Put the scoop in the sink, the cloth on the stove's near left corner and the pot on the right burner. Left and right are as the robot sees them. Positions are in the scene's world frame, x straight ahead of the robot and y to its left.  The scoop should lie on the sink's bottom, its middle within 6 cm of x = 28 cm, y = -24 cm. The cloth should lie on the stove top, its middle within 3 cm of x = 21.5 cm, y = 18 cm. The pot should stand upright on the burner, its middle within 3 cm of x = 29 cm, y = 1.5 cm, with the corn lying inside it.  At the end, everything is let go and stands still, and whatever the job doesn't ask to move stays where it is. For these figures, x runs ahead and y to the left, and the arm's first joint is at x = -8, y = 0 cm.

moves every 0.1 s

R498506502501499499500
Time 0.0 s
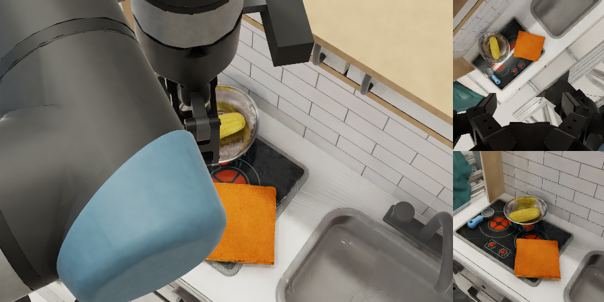C567 R491640314494600499518500402085

R492522508503495496500
R484543515506491493500
R473563521508486490500
R465575524510483488500
R461576522511482488500
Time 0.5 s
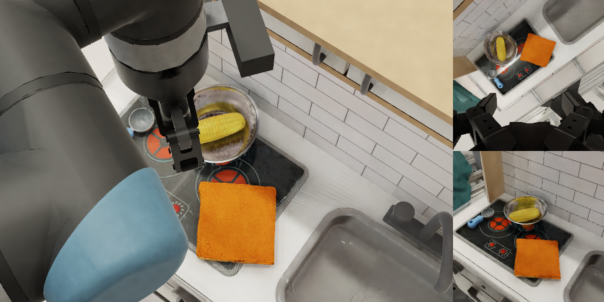C567 R487651318501600504526504404085

R464564517509485490500
R473545510506489494500
R482528505504493496500
R490516502502496498500
R494509501
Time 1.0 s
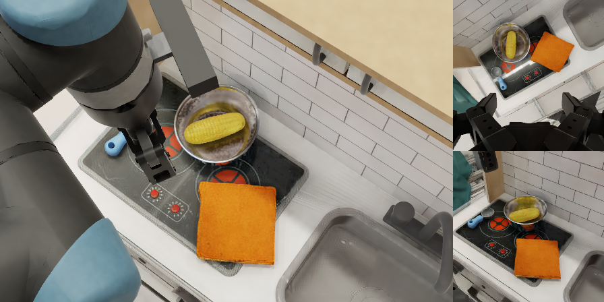C567 R479666322509599512539508408085

R496505500
R497503500
R498502500
hold
hold
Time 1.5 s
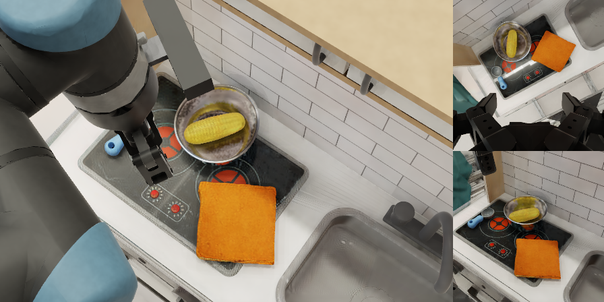C567 R478667322509599513540508409085

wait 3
R501502501
R502508507499498500500
R503517515499496500500
R503529524498492500500
R501542532498490500500
R497555539497487499500
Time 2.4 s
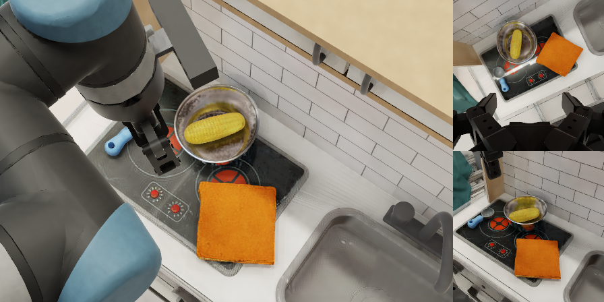C567 R479673327508599512545507411085

R491566543497485499500
R483574543497483498500
R474580541497483498500
R466582535497482498500
R461581528497483498500
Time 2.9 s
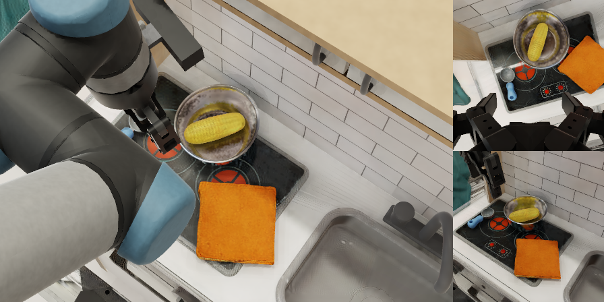C567 R473694340508599511560504420085

R458576521497484498500
R460567514497486498500
R464556508497488498500
R473541503498492498500
R482527501499495499500
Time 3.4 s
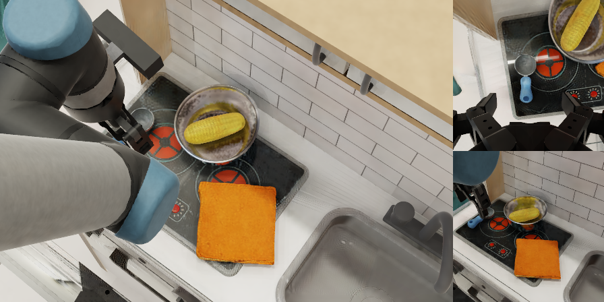C567 R462713345508599509571501430085

R490516500
R495508499
R498504499
R499502499
hold
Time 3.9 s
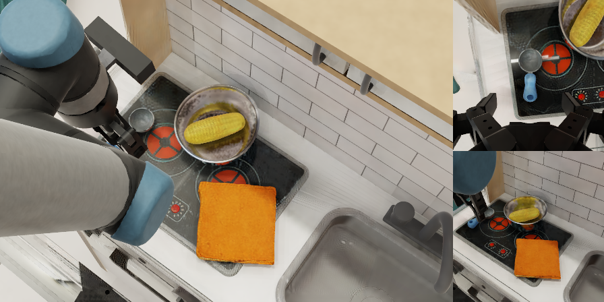C567 R461716345508599509572500431085

hold
hold
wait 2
R501503501500500500460
R502505502500500500460
R502508502500500500460
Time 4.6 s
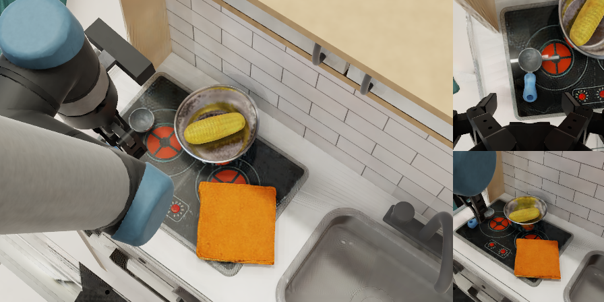C567 R460716345508599509572500431084

R503508503
R503508503500500500474
R503508503500500500489
R503507503
R503506503
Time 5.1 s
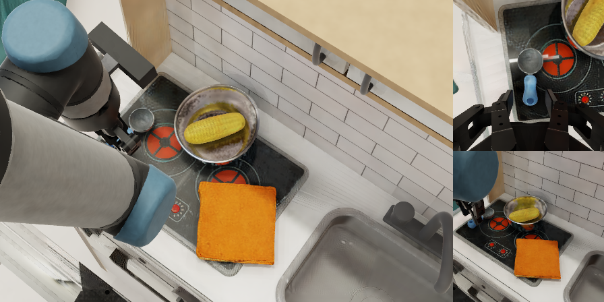C567 R461719345508599508572500431044

R503506503
R504505503
R504504503
R503504503
R503503503
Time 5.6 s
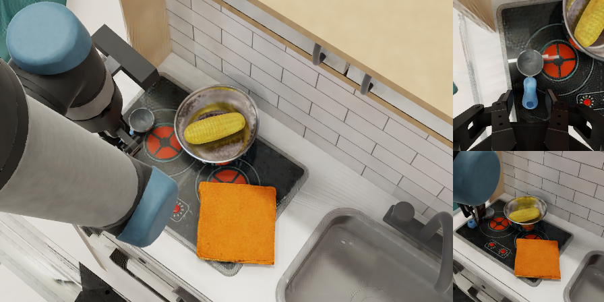C567 R461721345508599508572500430044

R503503503
R503503503
R503503503
R503503503
R503503503
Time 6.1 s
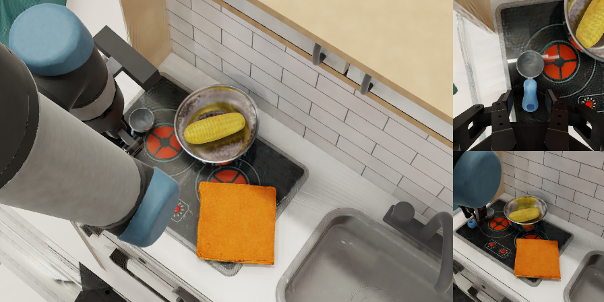C567 R462722346508599508572500430044

R503503503
R503503503
R503503503
R503502502500500500460
R502501502500500500460
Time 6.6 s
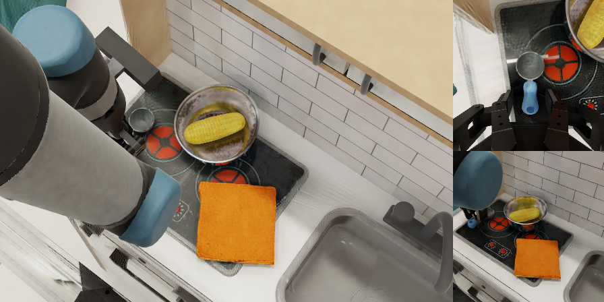C567 R462723346508599508572500430043

R502500502500500500460
R502500502
R502500502500500500472
R502500501500500500480
R501500501500500500480
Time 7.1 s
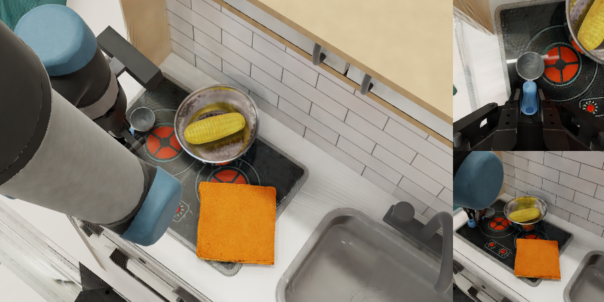C567 R462723346508599508572500430020

R501500500500500500480
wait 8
R500492501
R500476501
R500460501
R500455501
R500463500
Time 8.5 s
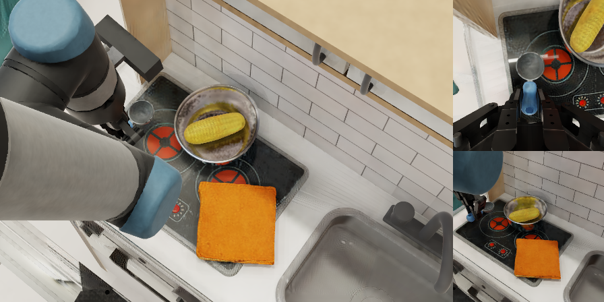C567 R462718346508599508572500430020

R500474500
R500485501
R500492501
R500495502
R500497502
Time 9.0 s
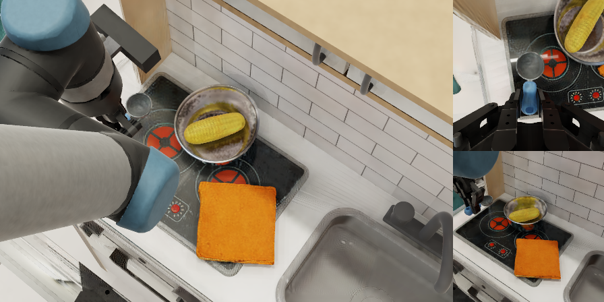C567 R462712346508599508572500430020

R500498502
hold
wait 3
R507498496
R525494487500504500490
R547488474500508500490
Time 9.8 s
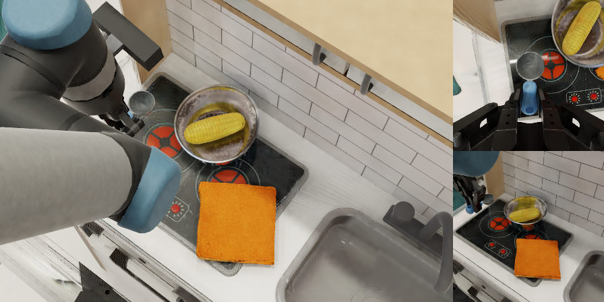C567 R464711346508599509571500430020

R566483458500512500490
R576481446500515500490
R573482442500515500490
R558486448500512500490
R538491462500508500490
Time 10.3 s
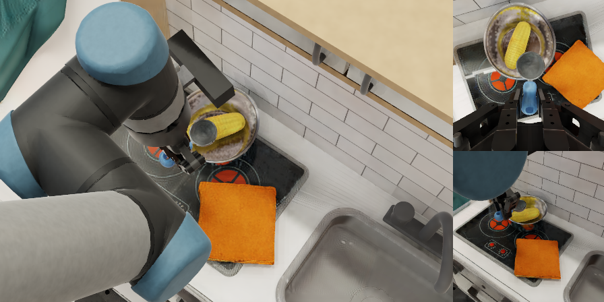C567 R483705334510599508562500421020

R521495476500505500490
R510498486
R504500493
R501501496
R500501497
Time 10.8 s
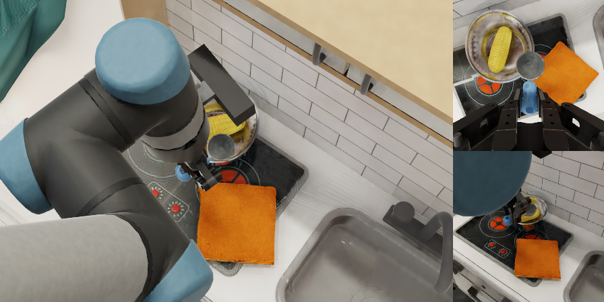C567 R489704328510599508558500418020

R499502498
R499501498
hold
hold
hold
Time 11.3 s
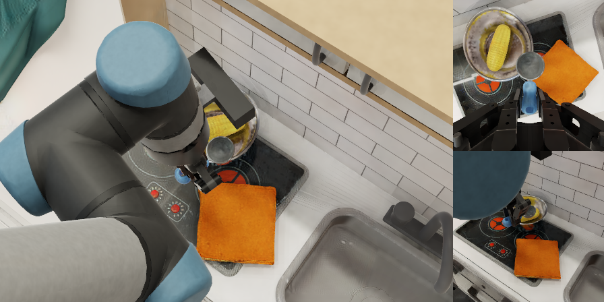C567 R489704327510599507558500419020

R506502499500501500490
R524506494500504500490
R549513485500508500490
R577522471500513500490
R599530455500517500490
R612537437500520500490
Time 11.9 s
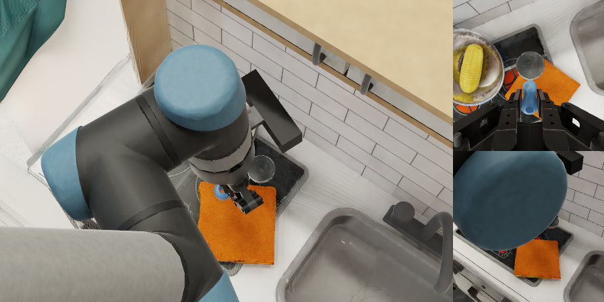C567 R501708323510599506552500414020

R589531445500517500490
R587534434500517500490
R578535428500517500490
R570534426500516500490
R556529436500513500490
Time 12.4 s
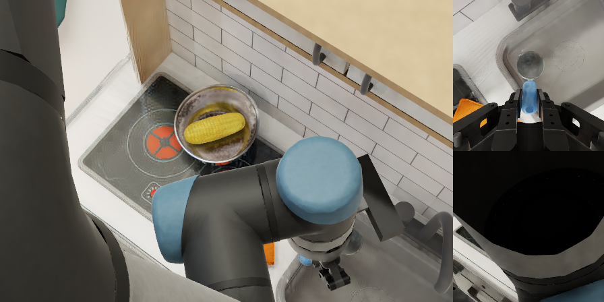C567 R530719301511599504533500406020

R538520454500509500490
R523512472500505499490
R512507485
R507503493
R504502497
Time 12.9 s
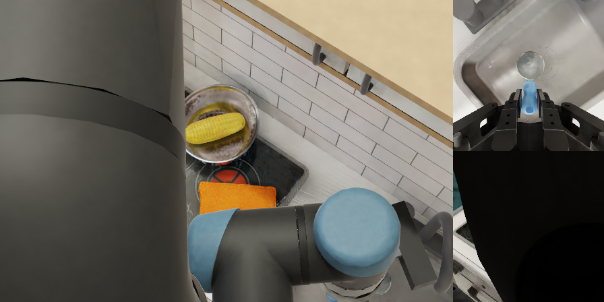C567 R537723292512599503528500404020

R502501499
hold
hold
hold
R502508500
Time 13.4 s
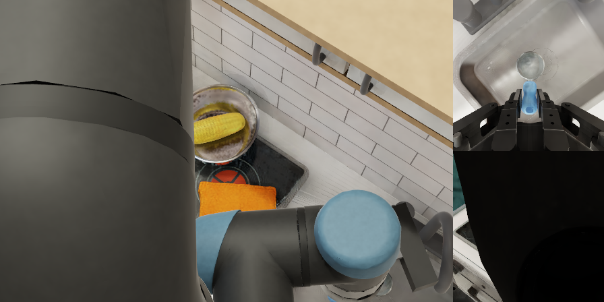C567 R538723292512599503528500404020

R504527499
R504545498
R503549498
R502540498
R501526499
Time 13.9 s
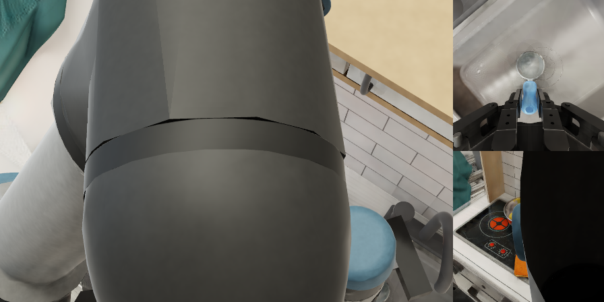C567 R539734291512599503528500404020

R500514499
R500507500
R500503500
hold
hold
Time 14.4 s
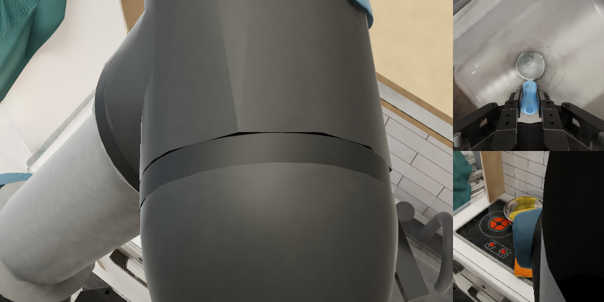C567 R539737291512599503528500404020

hold
R500499500500500500518
R500499500500500500518
R500499500500500500518
R500499500500500500518
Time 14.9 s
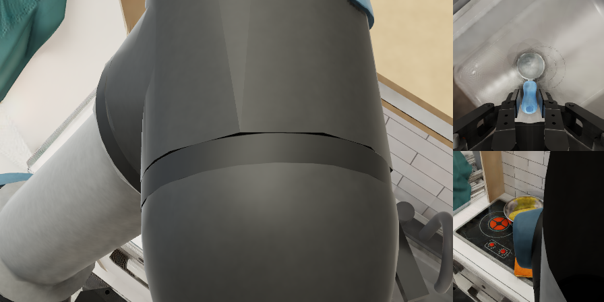C567 R539737291512599503528500404026

R500499500500500500512
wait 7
R499495500
R498489501
R498483501
R497479502
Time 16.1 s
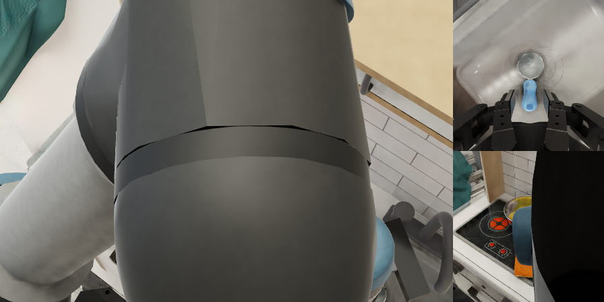C567 R539734291512599503528500404038

R497477502
R497482502
R497482502
R496481502
R496479502
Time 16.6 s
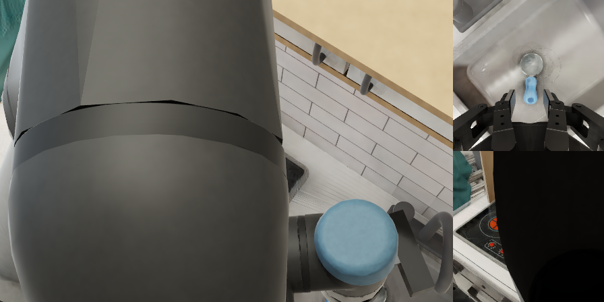C567 R538728292512599504528500404038

R496477503
R496477503
R496482502
R497488502
R498493501
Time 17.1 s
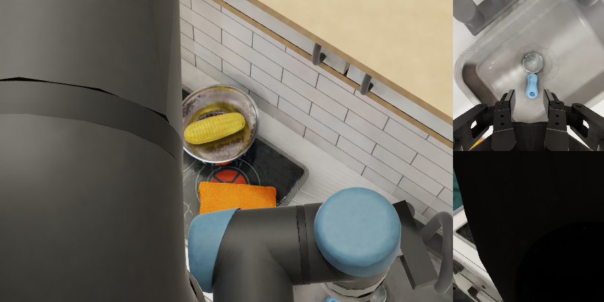C567 R538722292512599504528500404038

R498497501
R499499500
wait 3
R496500503500498501500
R487498511499490501500
R474495522498479502500
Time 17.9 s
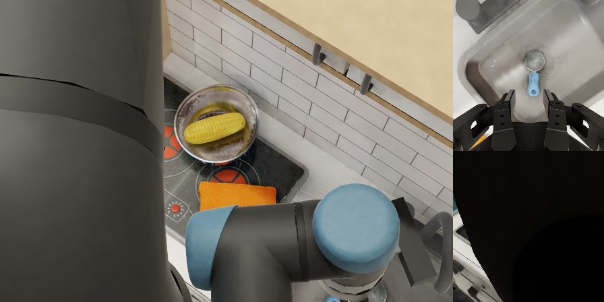C567 R536722293511599504530500405038

R458493534496465503500
R441490543495452503500
R427489547495442504500
R416489547494435504500
R411490543495432504500
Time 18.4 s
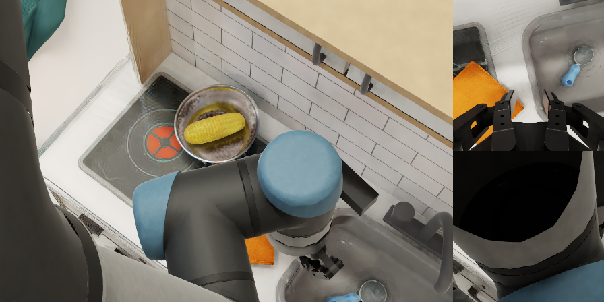C567 R519719306506600503572498430038

R410491536495433504500
R416492528495438504500
R427494520496446504500
R445496512497459503500
R464498507498473502500
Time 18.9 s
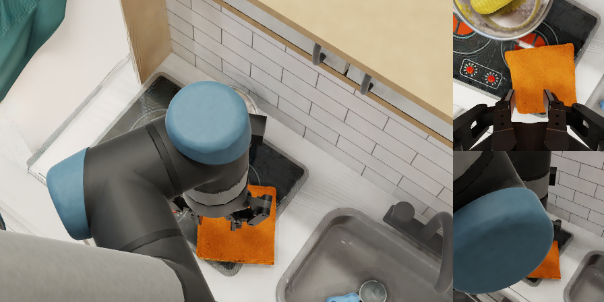C567 R495716314501600501599499483038

R479499503499484501500
R489499501499492501500
R495500500500496500500
R498500500
hold
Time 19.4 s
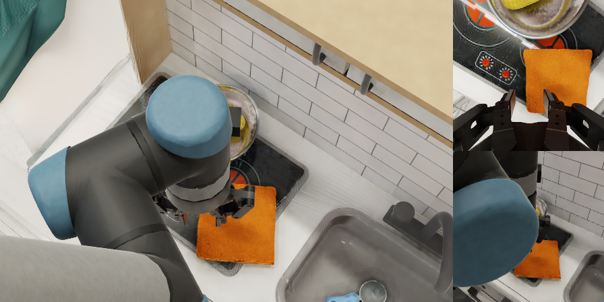C567 R491716315500600500600500492038

hold
hold
hold
R501502501
R501505502
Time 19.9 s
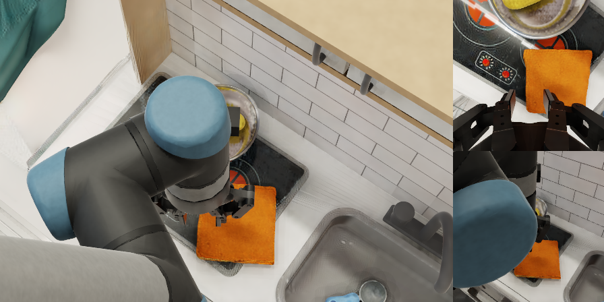C567 R491716315500600500600500494038

R501507502
R500508503
R500508503
R500508502
R500508502
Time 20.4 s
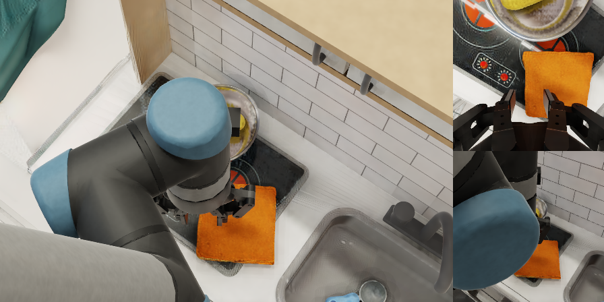C567 R492718316501600500600499494038

R500507502
R500507502
R499506502
R499506502
R500505502
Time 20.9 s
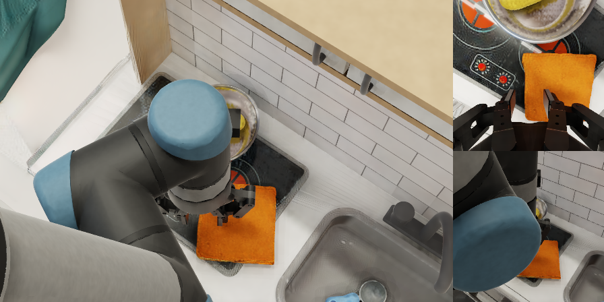C567 R492720316501600500600499494038

R500505501
R500505501
R500505501
R500505501
R500505502
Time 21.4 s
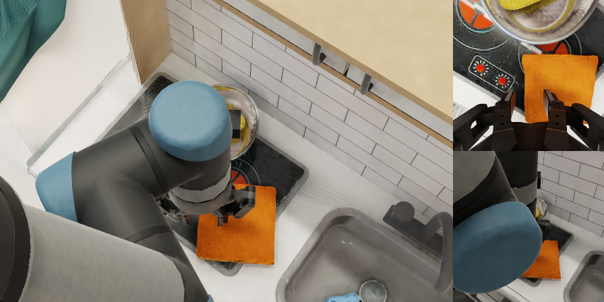C567 R492721316501600500600499494038

R500505502
R500505502
R500504501
R500503501500500501462
R500502501500500501462
